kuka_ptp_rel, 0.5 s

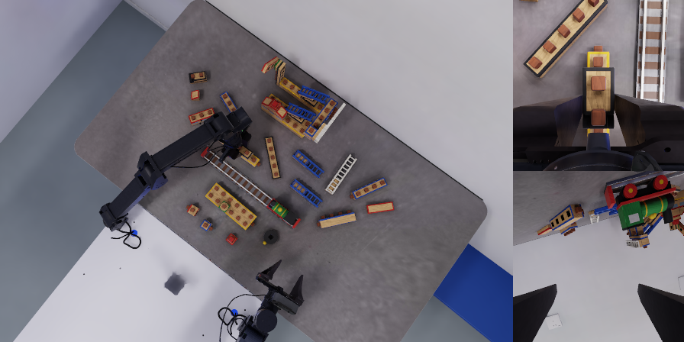R joints 2 2 1 -8 -3 15, 242 -282 143, 98 11 -18, -6 96 28, 88. L joints -20 142 135 -75 18 -110, 470 93 78, 1 -34 -94, -100 -2 0, 31. Camera 296 -116 1526, 10 9 -99, 61 -79 -1

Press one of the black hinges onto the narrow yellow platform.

L: PTP_REL {A1 0.26, A2 -1.18, A3 -3.92, A4 2.69, A5 0.03, A6 0.26}
L: GRIP(0.0)
